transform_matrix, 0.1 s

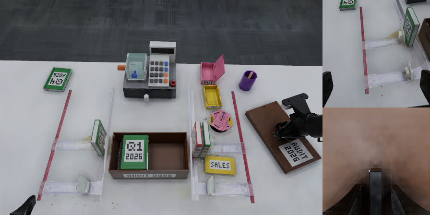R 339 -438 33, 26 11 -96, 35 -94 -2, 32. L 101 275 215, 78 -4 -62, -12 -99 -8, 100. Camera 13 -38 692, 54 0 -84, 0 -100 0
right matrix: 0.903 0.346 0.255 0.339 0.328 -0.938 0.111 -0.438 0.278 -0.017 -0.960 0.033; gripper: 0.032
left matrix: 0.615 -0.116 0.780 0.101 -0.134 -0.990 -0.041 0.275 0.777 -0.079 -0.625 0.215; gripper: 0.100

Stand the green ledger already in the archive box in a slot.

right matrix: 0.900 0.351 0.260 0.340 0.332 -0.936 0.113 -0.438 0.283 -0.016 -0.959 0.037; gripper: 0.036
left matrix: 0.615 -0.116 0.780 0.101 -0.134 -0.990 -0.041 0.275 0.777 -0.079 -0.624 0.215
